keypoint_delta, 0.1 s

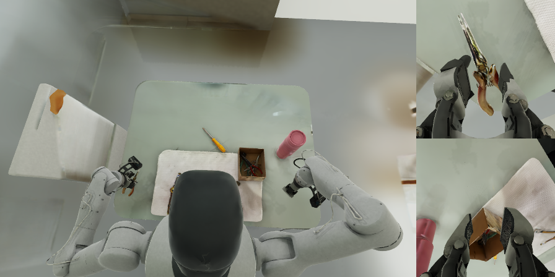R 387 1155 172, -8 98 -18, -77 -17 -61, 38. L -390 1260 238, 19 97 18, 74 -2 -67, 33. Camera 1336, 0 94 35, 100 0 0

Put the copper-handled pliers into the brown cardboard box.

R500500500504501503497499498 L562489514485499521534498478
